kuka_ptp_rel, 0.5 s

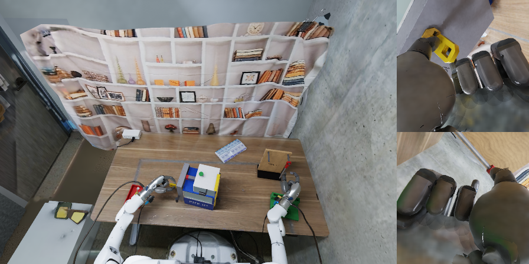R joints -63 -22 6 -82 -2 12 -40, 587 -510 187, 99 11 -9, -11 99 1, 26, tips -54 -138 237, -51 -172 236, -21 -135 138, -1 -137 134, 13 -143 127. L joints 54 46 20 -73 -17 -45 -20, 494 186 162, -8 -93 -35, 99 -5 -10, 7, tips -56 157 213, -58 173 213, -33 154 123, -15 157 118, 1 164 112. Camera -62 9 1343, 64 3 -77, 4 -100 -1

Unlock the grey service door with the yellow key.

R: GRIP(27.6)
L: PTP_REL {A1 2.48, A2 10.88, A3 -1.25, A4 -17.22, A5 -10.05, A6 28.00, A7 -4.63}
L: GRIP(0.0)
